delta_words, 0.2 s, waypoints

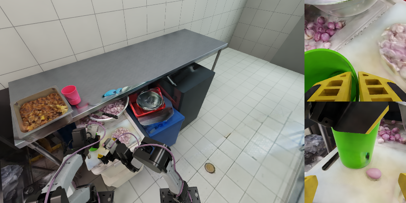R -283 792 368, -87 23 43, 45 2 89, 94. L -345 750 424, 0 66 75, 99 9 -8, 7. Camera 877, 1 71 70, 100 -1 0

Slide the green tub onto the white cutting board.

R left 11 up 4 away 5 tipaway 2 ccw 1 tipleft 3 L right 1 up 4 near 1 tipaway 1 cw 1 tipleft 1 close 7
